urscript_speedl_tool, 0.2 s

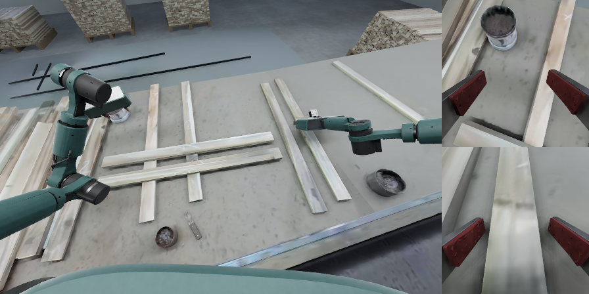R 386 552 489, -8 72 69, 99 0 11, 70. L -442 429 455, -26 85 46, 87 0 50, 70. Base. Head 3 58. Camera 570, -2 84 54, 100 3 0

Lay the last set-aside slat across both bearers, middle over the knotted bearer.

speedl(in_tool([-0.006, -0.007, 0.004, 0.02, 0.00, 0.02]), a=5) # right
rq_move(171) # right
speedl(in_tool([0.000, 0.000, 0.000, 0.00, 0.00, 0.00]), a=5) # left
rq_move(49) # left
set_base([0.000, 0.000, 0.00])
set_head([0.00, 0.00])
